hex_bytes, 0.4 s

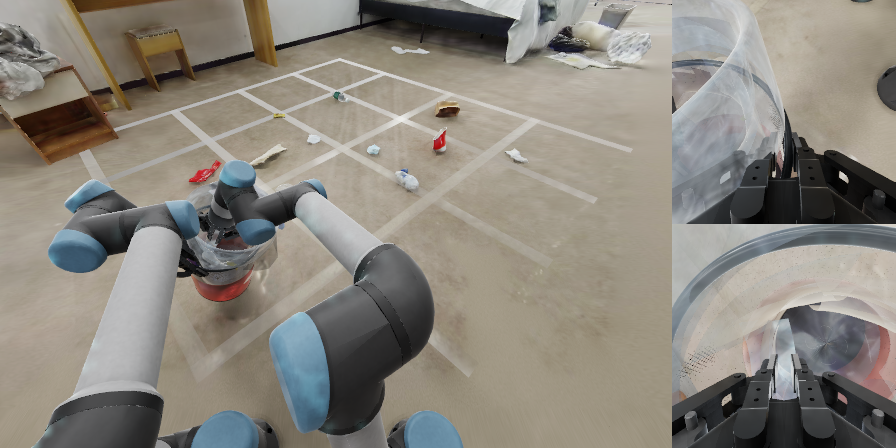R -382 625 558, -51 85 8, 85 52 -7, 14. L -367 600 427, 48 88 0, -17 10 -98, 13. Camera 924, -2 72 69, 100 3 0

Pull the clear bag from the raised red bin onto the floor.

7C29023009A583A7F5FFD90A83195580465083CFF6
